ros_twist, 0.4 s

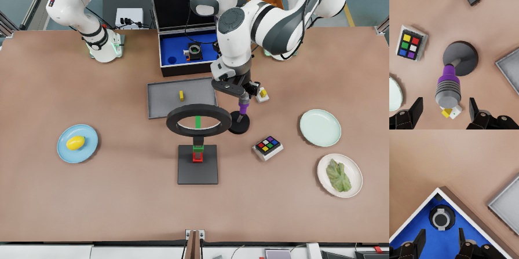R 95 153 141, -4 7 -100, 77 -63 -8, 51. L 424 209 248, 5 30 -95, -52 -81 -28, 69. Camera 820 19 943, -33 -1 -94, 0 100 -1

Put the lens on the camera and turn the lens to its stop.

right_twist: {linear: {x: -0.018, y: 0.017, z: -0.016}, angular: {x: -0.07, y: -0.05, z: 0.05}}
right_gripper: {position: 0.051}
left_twist: {linear: {x: 0.002, y: -0.002, z: 0.002}, angular: {x: 0.00, y: 0.00, z: 0.00}}
left_gripper: {position: 0.070}
